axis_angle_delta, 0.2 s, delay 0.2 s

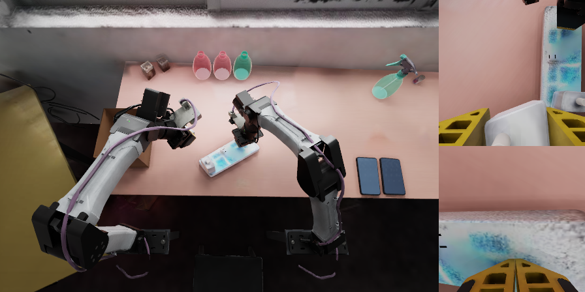R 359 -56 41, -11 18 -98, 45 -87 -21, 0. L 346 138 187, 32 -46 -83, -80 -61 2, 41. Camera 51 36 852, 34 -1 -94, 0 -100 1

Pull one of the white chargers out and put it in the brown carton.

right position: 0.0 0.0 0.6; rotation: 0.29 0.94 -0.19 0.5
left position: -0.1 0.4 3.0; rotation: -0.59 -0.74 -0.33 3.9; gripper: 0.0
